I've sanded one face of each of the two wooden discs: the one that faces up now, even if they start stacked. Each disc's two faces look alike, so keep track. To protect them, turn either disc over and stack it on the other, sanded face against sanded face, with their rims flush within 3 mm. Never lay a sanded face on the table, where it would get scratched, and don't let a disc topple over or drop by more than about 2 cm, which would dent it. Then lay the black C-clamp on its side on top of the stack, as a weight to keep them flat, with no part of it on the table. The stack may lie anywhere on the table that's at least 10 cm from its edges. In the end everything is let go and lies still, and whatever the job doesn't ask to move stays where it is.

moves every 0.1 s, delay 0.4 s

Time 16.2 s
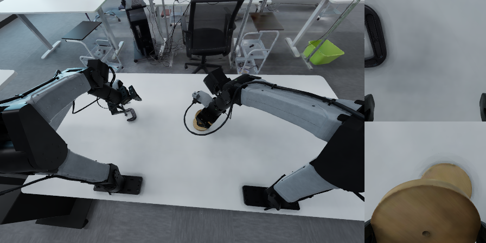C560 R520629331478596515565503576090 L429624349523595523587469539097

R497524509496501494490 L494530508490497506500
R497514506498501497490 L498519507493498503500
R497508504 L500512506495498502500
R498503503 L501508503496498501500
R498501502 L502506501497498501500
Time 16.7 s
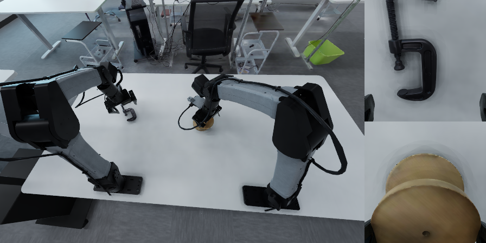C560 R521644336497600506570498571090 L420637354501600509588494548097

R499501502 L502506500497498501500
R499501501 L502506500497498501500
R499502501 L502506500497499501500
R499502501 L502506500497499501500
L502505500497499501500
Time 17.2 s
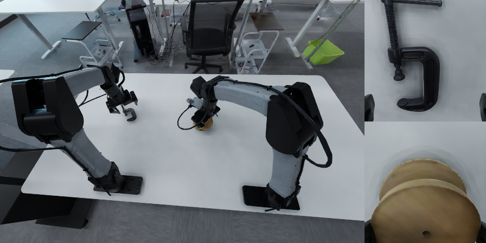C560 R521645336498600505571498571090 L419639355501600508587496548097

L501503500
hold
hold
hold
hold
R497501501 L500500500500500500460
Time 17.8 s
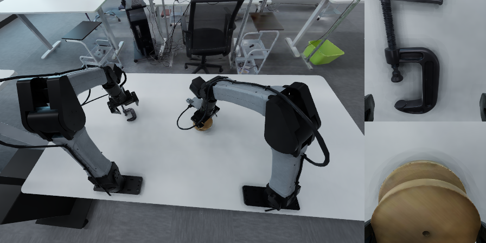C560 R521646337499600506571497571090 L420640356500600505587498549097

R495503502500499500490 L500500500500500500460
R493504503 L500500500500500500467
R495504502 L500500500500500500485
R497504501499499499490 L500500500500500500493
R499505500
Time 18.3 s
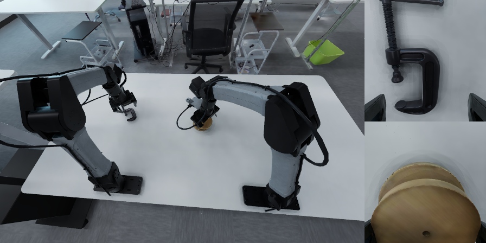C560 R520646338498600506571497571090 L420640356499600505587498550058

R500505500
R501505499
R502505499498500499490
R502506498
R501506499
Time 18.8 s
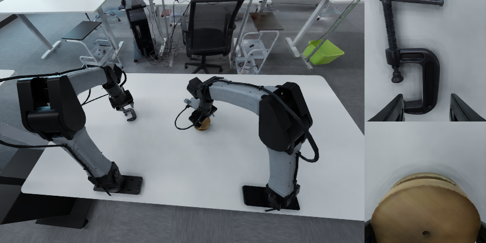C560 R518648338499600505570497571090 L420640356499600505587498550043

R501504500
R501504499
R502504498
R502504498
R502504498
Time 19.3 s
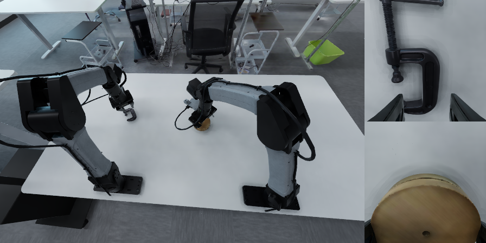C560 R518649338500600504570497571090 L420640356499600505587498550043

R502504498
R502504498
R502504498
R502503498
R502503498
R502503498
R502503498
R502503498
R502503499
R502503498
R500500500500500500490
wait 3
R500500500500500500514 L502501500
R500500500500500500509 L505502499499502500500
R500500500500500500507 L507506498498502500500
R499496502 L507509498497502500500
R499484502504500503500 L504513498496501500500
R498473503506500504500 L502515498495501500500
R503454501510502507500 L500515499495500500500
R506432502515504510500 L500514500496500500500
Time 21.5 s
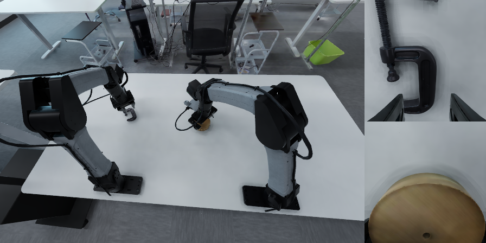C560 R519651337501600503570497571098 L422641356500600504588499548043

R525427497516511510500 L500513500497500500500
R542434492514518509500 L500511500497500500500
R559448488511525507500 L500509500
R564456486509528505500 L500507501
R564458485509528505500 L500504500499500500500
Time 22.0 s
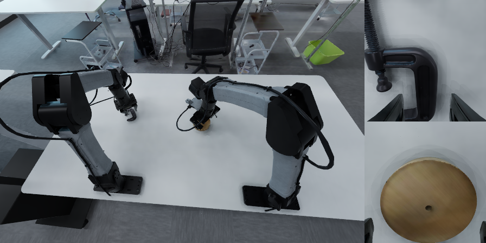C560 R521639335496599510571496570098 L422648355500600497588502547043

R564458483508528504500 L500503500
R566459481508528504500 L500502500
R565461481508527504500
R561464482508525504500
R556466483508523503500
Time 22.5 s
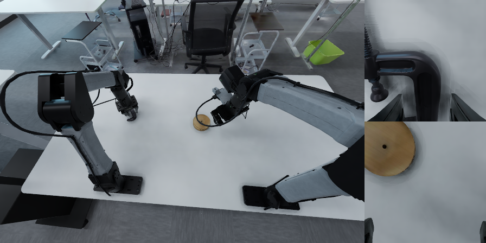C560 R547623328495598520590496543098 L422650355500600494588503547043

R546472484507519503500
R538476486506516503500
R528480489505512502500
R521483491504509502500
R512484494505505502500
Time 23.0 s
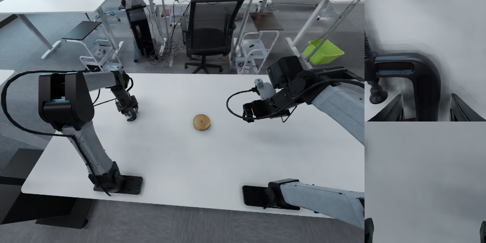C560 R572610322501596528600497509098 L422650355500600494588503547043

R508484497505503502500
R503484498505501502500
R501485500505500501500
R500485501506500501500
R500485501506500501500
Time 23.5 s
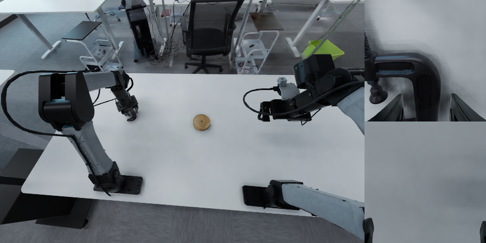C560 R582608318504596528600497496098 L422650355500600494588503547043

R500485501506500501500
R500485501506500501500
R500486502505500501500
R500490502504500501500
R500495501
hold
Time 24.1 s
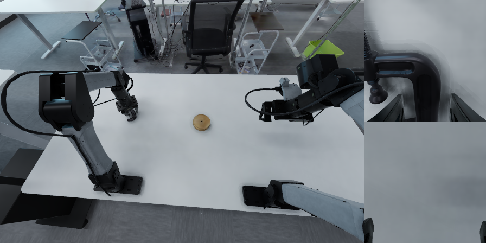C560 R582607318503596529600498495098 L422650355500600494588503547043

hold
hold
hold
L500501500500500500465
L500501500500500500465
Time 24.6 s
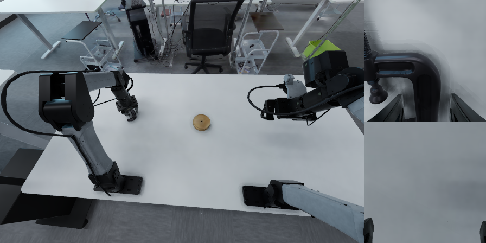C560 R582605318502595532600499495098 L422650355500600494588503547043

L500501500500500500485
L500501500500500500488
L500501500500500500488
L500501500499500500488
hold
hold
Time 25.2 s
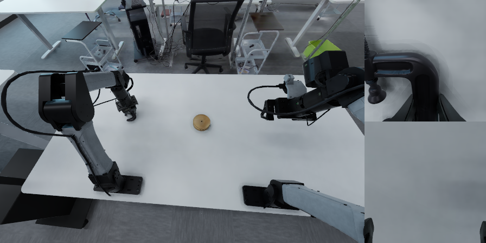C560 R582604318502595532600499495098 L422650355500600494588503547021

L500489501504500500490
L500477501507500500490
L506457499512500500490
L513436499518500500490
L538437498517500499490
L560451493512500499490
L575474484504499498490
L577485482501496498490
L574484485501494498490
L573482489502492498490
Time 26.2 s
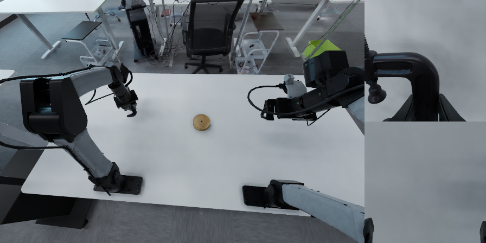C560 R582604318502595532600499495098 L433636354500600508590497544021

L575484493502492498490
L576486493501492497490
L576487491501493497490
L576486491501493497490
L578486490500493496490
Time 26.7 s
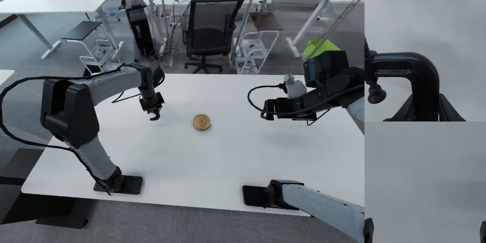C560 R582604318502595532600499495098 L467634345501600503591498542021

L579486490500494496490
L574489491500494496490
L570491491499495495490
L554501496499495496490
L541510501499495497490
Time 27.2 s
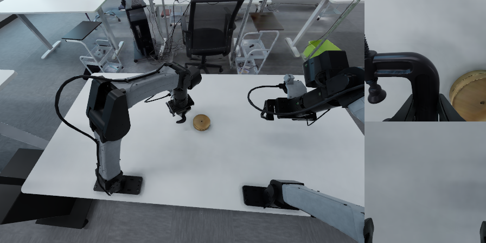C560 R582604318502595532600499495098 L500633340500600499590501544021

L524513504498496498490
L515513505499497498490
L509504503499498498490
L507497503500499497490
L506491502501499497490
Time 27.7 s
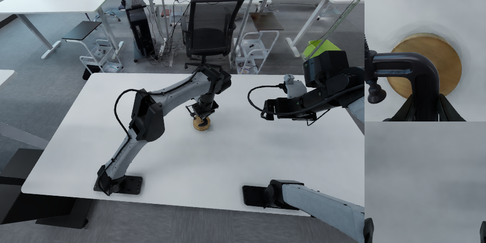C560 R582604318502595532600499495098 L522639338499600497589502546021

L505490501501499496490
L505490501501500497490
L503490500
L504490500500500497490
L504490500500500497490
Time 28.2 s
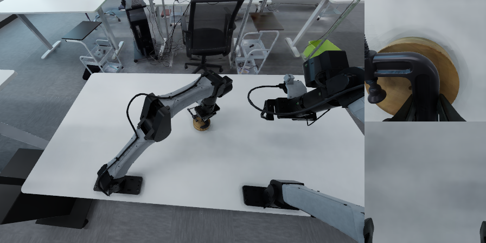C560 R582604318502595532600499495098 L523643338498600495588504548021

L503491500
L502493500
L501495500
L501496500
L501497501
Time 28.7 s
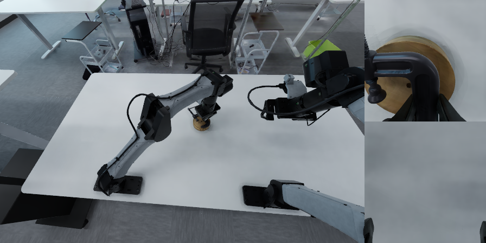C560 R582604318502595532600499495098 L524642339500600496588502548021

L500498501
L500498501
hold
hold
hold
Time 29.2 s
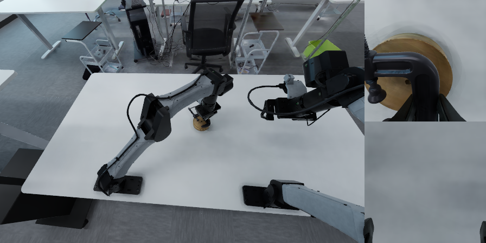C560 R582604318502595532600499495098 L524641339500600496588502548021

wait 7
L500501499
L501504498500501501490
L501507497
L501508497
L501509497
L500510497498501502490
L500511496498501502490
L501512497
L501514498
L499515496498501503490
L499516496498501503490
L499517496498501503490
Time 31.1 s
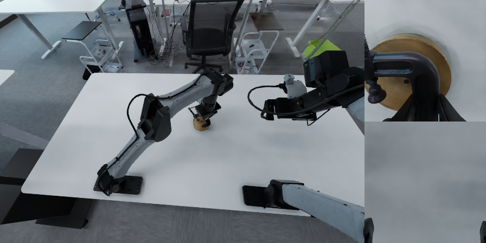C560 R582604318502595532600499495098 L524641339501600496588502548021

L499518496497501504490
L499518496497501504490
L500517497498501503490
L500514497
L500512497
L499512496498501502490
L500510497
L499507497
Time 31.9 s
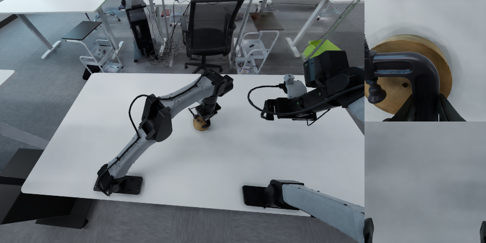C560 R582604318502595532600499495098 L524643339500600495588503548021

L500505498
L500503499
hold
hold
hold
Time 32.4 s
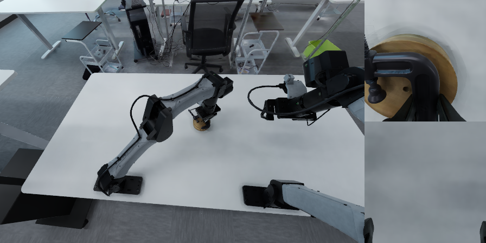C560 R582604318502595532600499495098 L524645338498600494588505547021

hold
hold
L500501500500500501525
L500501500500500501525
L500501500500500500516
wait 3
